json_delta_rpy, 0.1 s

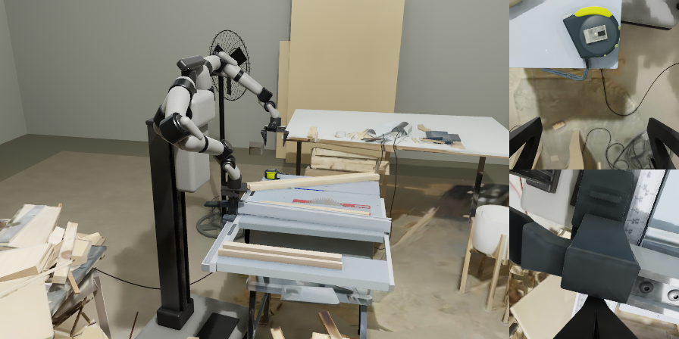R 212 -95 49, -12 9 -99, 93 36 -8, 0. L 208 453 154, 3 -17 -99, -99 -15 0, 89. Camera 886 -1646 819, -33 88 -34, 94 35 0

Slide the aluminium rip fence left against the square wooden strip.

{"right": {"position": {"x": -1.7, "y": 6.7, "z": -0.3}, "rotation": {"roll": 0.1, "pitch": 0.2, "yaw": 0.3}}, "left": {"grip": 1.00}}
